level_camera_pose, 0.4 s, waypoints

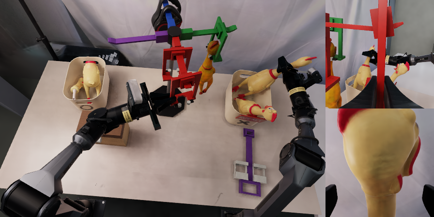R 552 650 535, 1 3 100, 77 64 -3, 99. L 37 517 292, 95 -9 31, 31 -6 -95, 8. Camera 902, 2 90 44, 100 -2 0
R638662384501503600577564497099 L509629323595491531531494405008

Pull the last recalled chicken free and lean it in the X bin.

L509630326595491530530498405000
